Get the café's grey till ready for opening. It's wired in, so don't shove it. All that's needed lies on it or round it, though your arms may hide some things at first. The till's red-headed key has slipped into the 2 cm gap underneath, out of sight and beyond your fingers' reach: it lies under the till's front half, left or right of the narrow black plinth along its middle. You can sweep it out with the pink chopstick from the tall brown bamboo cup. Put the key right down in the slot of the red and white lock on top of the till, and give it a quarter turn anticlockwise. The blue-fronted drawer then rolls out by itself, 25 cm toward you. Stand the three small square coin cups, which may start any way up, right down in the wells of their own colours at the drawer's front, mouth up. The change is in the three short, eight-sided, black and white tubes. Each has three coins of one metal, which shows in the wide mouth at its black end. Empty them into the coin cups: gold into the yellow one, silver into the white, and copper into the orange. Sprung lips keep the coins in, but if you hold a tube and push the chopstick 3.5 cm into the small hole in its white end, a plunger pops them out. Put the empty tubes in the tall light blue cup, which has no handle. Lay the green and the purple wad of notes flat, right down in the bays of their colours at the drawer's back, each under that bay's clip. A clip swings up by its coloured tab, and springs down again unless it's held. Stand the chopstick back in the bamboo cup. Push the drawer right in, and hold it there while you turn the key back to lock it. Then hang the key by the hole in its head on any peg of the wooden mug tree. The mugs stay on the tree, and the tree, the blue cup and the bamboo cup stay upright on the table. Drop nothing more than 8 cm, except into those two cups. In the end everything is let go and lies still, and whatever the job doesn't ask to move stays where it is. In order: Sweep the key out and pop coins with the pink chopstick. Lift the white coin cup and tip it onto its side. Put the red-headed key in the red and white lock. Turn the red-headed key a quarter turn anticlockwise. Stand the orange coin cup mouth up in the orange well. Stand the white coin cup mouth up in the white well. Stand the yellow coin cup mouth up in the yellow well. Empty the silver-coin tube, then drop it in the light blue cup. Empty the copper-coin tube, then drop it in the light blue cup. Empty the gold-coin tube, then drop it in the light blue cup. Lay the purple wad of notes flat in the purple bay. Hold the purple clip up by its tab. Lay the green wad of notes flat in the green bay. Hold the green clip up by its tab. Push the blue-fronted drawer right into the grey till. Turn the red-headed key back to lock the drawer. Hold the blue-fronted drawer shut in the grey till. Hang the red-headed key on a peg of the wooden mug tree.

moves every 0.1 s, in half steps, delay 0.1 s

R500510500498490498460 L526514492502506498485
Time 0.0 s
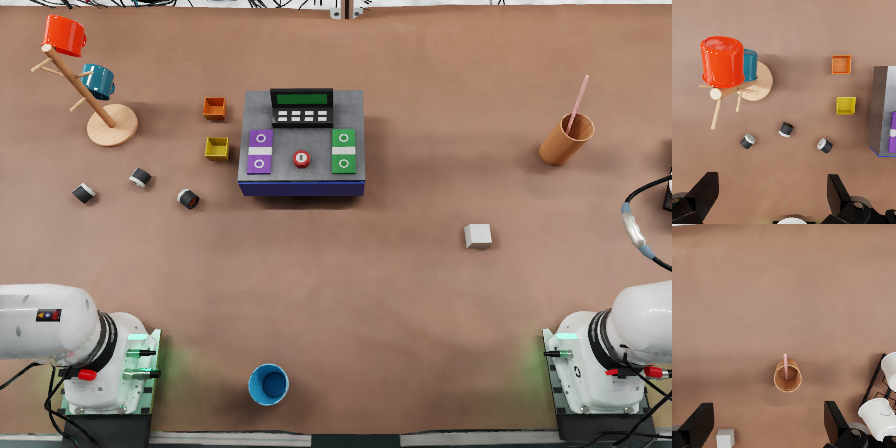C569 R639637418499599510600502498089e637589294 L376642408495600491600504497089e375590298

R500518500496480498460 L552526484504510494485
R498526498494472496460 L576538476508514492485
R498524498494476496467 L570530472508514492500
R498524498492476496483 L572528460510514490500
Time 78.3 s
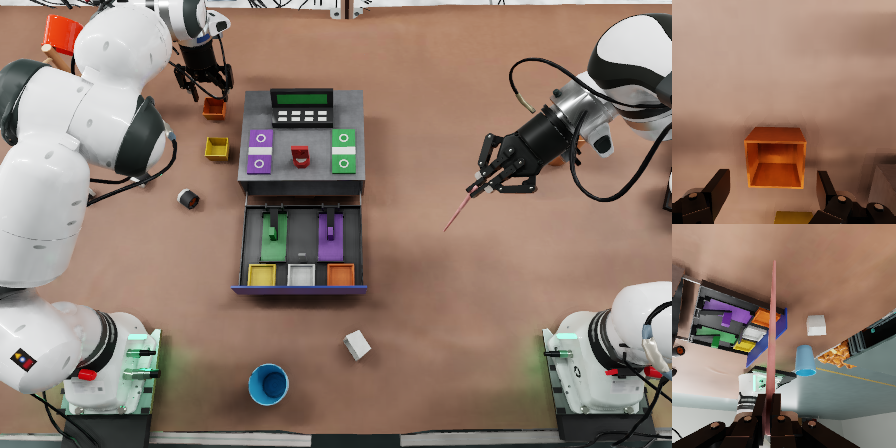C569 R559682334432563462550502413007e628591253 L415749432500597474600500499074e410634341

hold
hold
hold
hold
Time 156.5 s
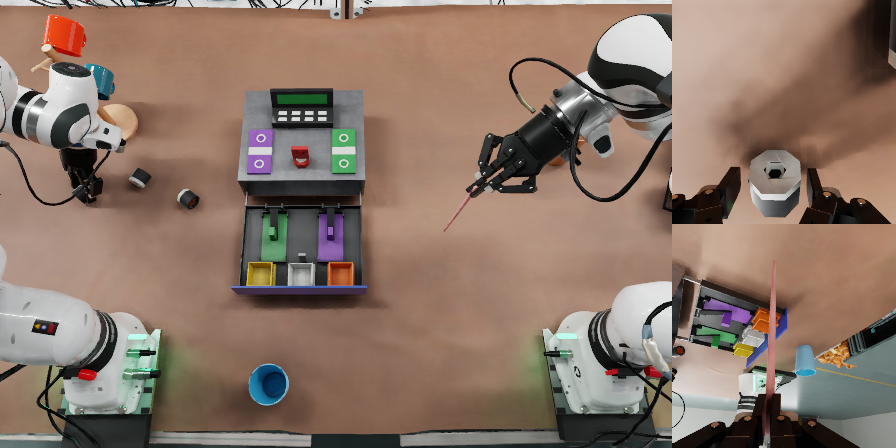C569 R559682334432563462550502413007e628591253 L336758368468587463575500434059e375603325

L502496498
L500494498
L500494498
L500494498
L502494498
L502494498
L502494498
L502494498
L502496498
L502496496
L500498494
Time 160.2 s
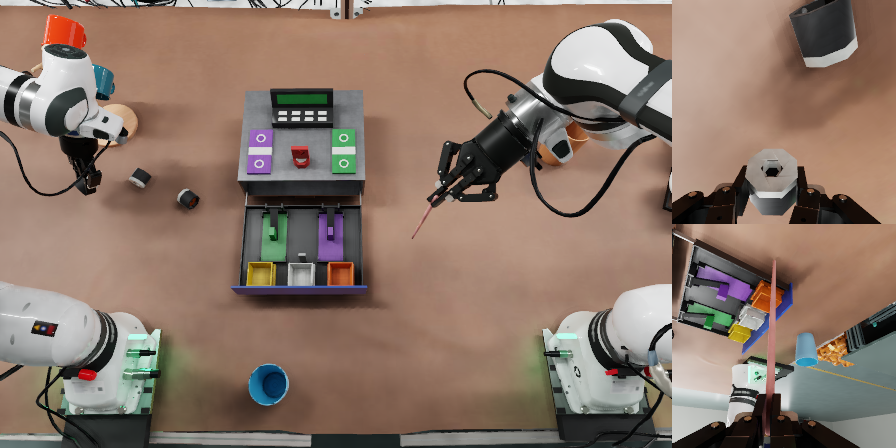C569 R538678327434564460554503416007e627591252 L346744368472589465567492426039e375595312

R400480490496498500493 L586462522494524466490
R398480490496496500493 L588462524494524466490
R398480490 L590464522494524466490
R396478490494498500493 L594466518494524466490
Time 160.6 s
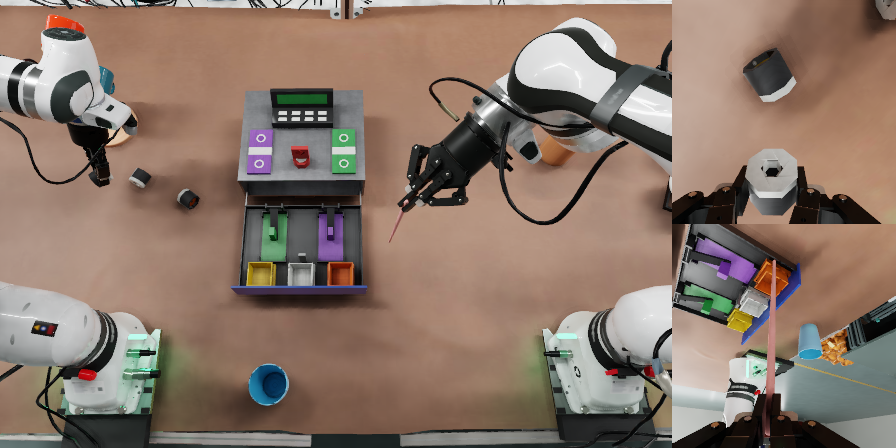C569 R525675324436564458557503418007e626590256 L358738371481592465556480419039e376593308

R396476490494498500493 L598466514494526466490
R396476490494498500493 L600468512496524466490
R396476490494498500493 L602470508496524466490
R396476490494498500493 L604470504496524466490
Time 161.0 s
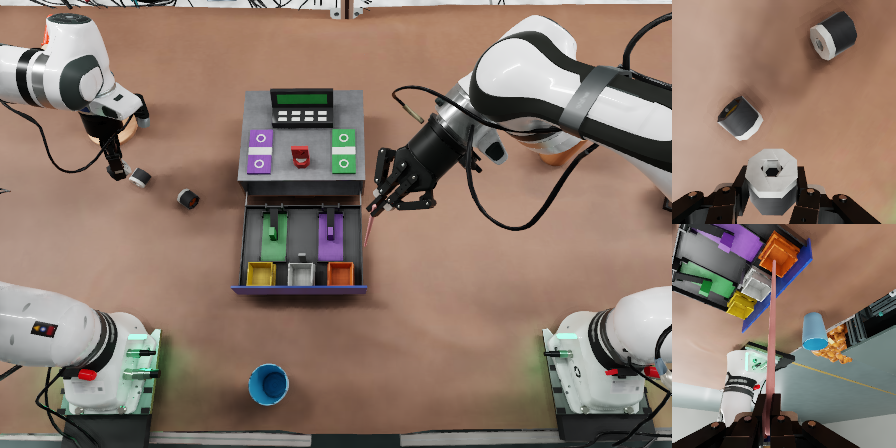C569 R512672320437565456559503419007e624589262 L372733372490593464541471414039e377592306

R398478490494496500493 L604472502496524466490
R424484496 L576480504496518474490
R428486498 L578482500496518474490
R426488500498496496493 L584482498496518472490
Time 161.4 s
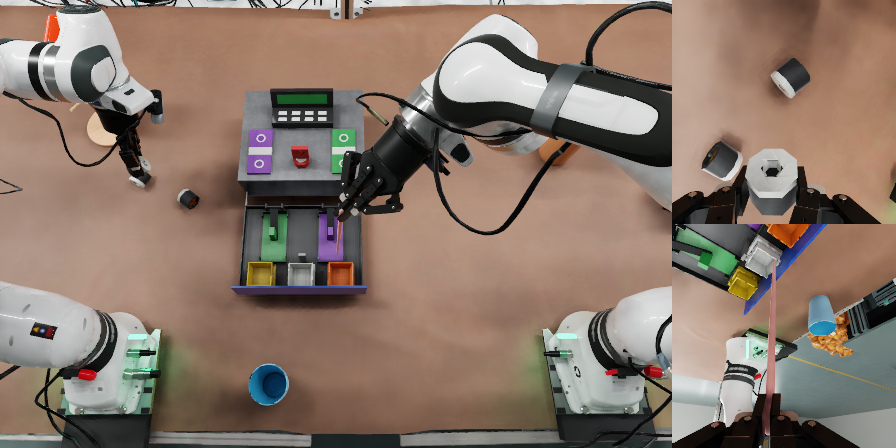C569 R499669317437563454560502420007e622589269 L385730372497592462527464411039e378592304

R414486496500496494493 L598480494496520468490
R428488496 L580484498498516474490
R424486494498496498493 L582484494498516474490
R422486496 L588484492496518470490
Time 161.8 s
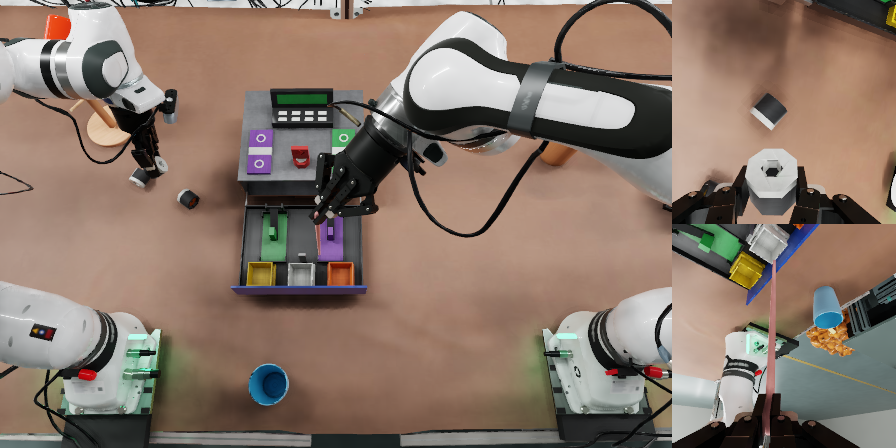C569 R489667315439564453562502422007e620589277 L396728370503591460515460410039e379592303

R412486496498496498493 L598482488496520468490
R426488498 L580486492496516474490
R446492502 L582486490498516474490
R468496508 L588488486496518470490
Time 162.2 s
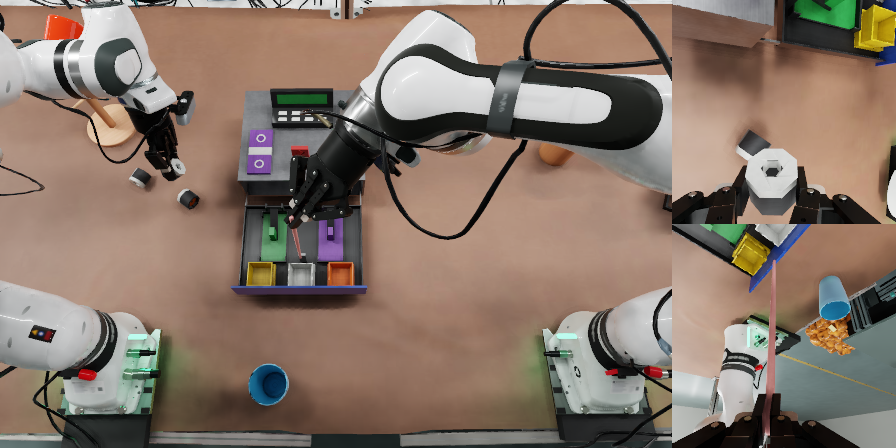C569 R479665312440564452564502423007e618590285 L407726367509590457502456410039e381591303

R482500512 L598488482496520466490
R488500512 L580490488496516472490
R490500510 L582494486496516474490
R490502510 L588494484496518472490
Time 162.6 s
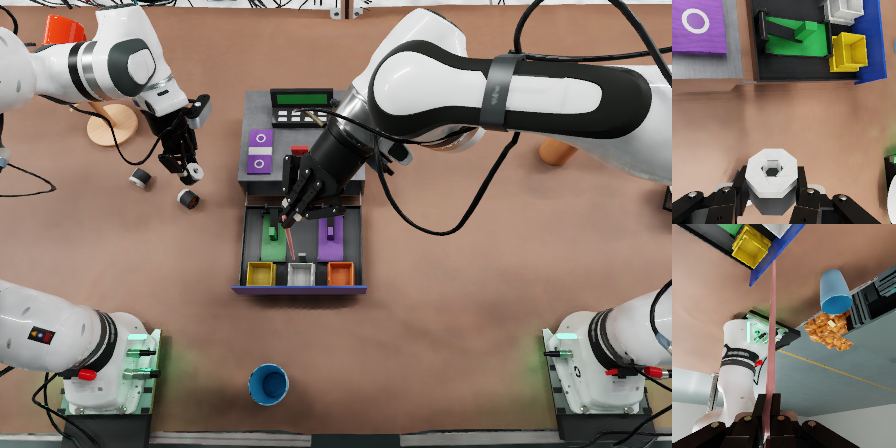C569 R478665313440563451564501423007e617590288 L418724364515587453488455412039e382591302

R490502508 L600496478496520468490
R492502504 L580500486496514472490
R496502502 L582504484496516472490
L584506480494516470490
